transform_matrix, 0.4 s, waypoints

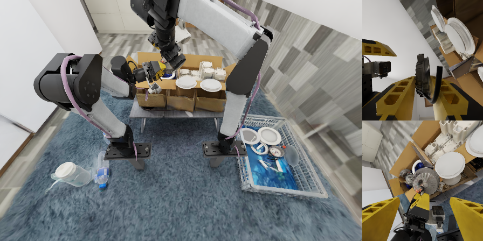R 275 32 565, 63 4 -77, -56 -67 -49, 94. L 297 58 497, 33 -94 11, 54 9 -84, 25. Camera -248 -3 799, 61 -3 -79, -3 -100 2
right matrix: 0.537 -0.560 0.631 0.275 -0.742 -0.670 0.037 0.032 0.402 -0.488 -0.775 0.565; gripper: 0.094
left matrix: -0.773 0.540 0.334 0.297 -0.339 0.093 -0.936 0.058 -0.537 -0.837 0.111 0.497; gripper: 0.025

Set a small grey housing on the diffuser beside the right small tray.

right matrix: 0.507 -0.562 0.654 0.281 -0.742 -0.671 -0.001 0.033 0.439 -0.484 -0.757 0.562
left matrix: -0.743 0.590 0.315 0.296 -0.331 0.084 -0.940 0.056 -0.581 -0.803 0.133 0.513; gripper: 0.000
